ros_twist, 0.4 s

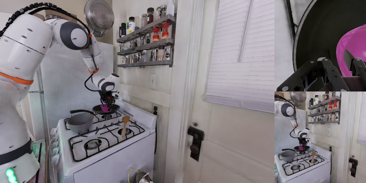R 537 311 106, -2 39 -92, 10 92 39, 31. Camera 151 -570 442, 63 76 -18, 77 -64 3

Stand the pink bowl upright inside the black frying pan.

twist: {linear: {x: 0.000, y: -0.001, z: 0.001}, angular: {x: -0.01, y: -0.01, z: 0.00}}
gripper: {position: 0.036}
